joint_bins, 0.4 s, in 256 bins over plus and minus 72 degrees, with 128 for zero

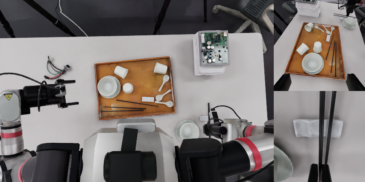R joints -27 -87 98 -100 -18 15 -8, 0 -454 45, -12 0 -99, 1 -100 0, 4. L joints 5 46 24 -112 -74 -89 -14, 226 262 300, 10 -81 -57, -98 -17 7, 88. Camera 187 -27 1106, 5 0 -100, -2 -100 0

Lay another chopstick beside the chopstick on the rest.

128 133 128 134 127 127 128 0 128 128 128 128 128 128 128 255
